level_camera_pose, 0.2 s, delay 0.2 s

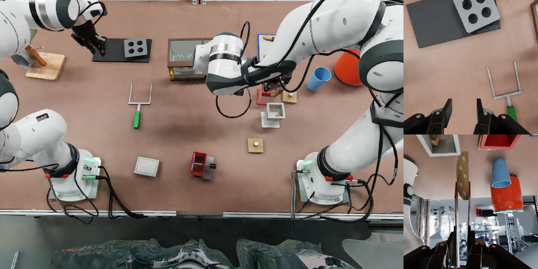R 301 746 505, 94 34 1, 1 -3 100, 27. L -434 793 666, 0 100 0, 97 0 -26, 41. Camera 1034, -1 93 36, 100 1 0
R575686376594534501501497600027 L391698417500600500597500474041

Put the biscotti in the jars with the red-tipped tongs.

R575688368596527497503500600025 L391698417500600500596500474040
